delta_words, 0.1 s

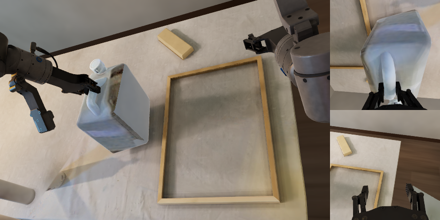R 27 413 388, -11 53 84, 99 0 13, 72. L -429 462 418, 18 96 20, -98 16 11, 22. Camera 717, -37 78 51, 90 43 0

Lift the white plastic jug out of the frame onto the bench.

R right 0 tipaway 0 open 1 L left 2 down 4 away 3 tipaway 1 close 22
